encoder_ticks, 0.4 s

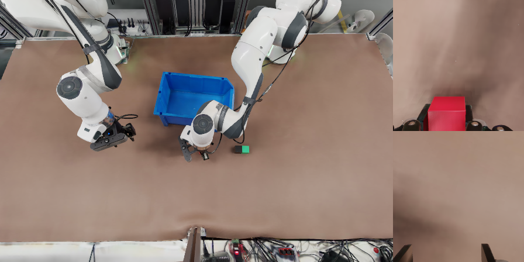R joints -4 18 24 -115 -12 142 7, 607 -305 178, 16 6 -99, 36 -93 0, 70. L joints -48 64 13 -58 -13 123 35, 604 37 22, 0 0 -100, -94 -35 0, 34. Camera 829 27 939, -34 -2 -94, 0 100 -2
2006,2255,2317,735,1916,3666,2125,70,1506,2775,2192,1390,1897,3452,2444,34

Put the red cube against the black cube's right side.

2006,2255,2317,735,1916,3666,2125,70,1487,2713,2222,1369,1892,3404,2328,0
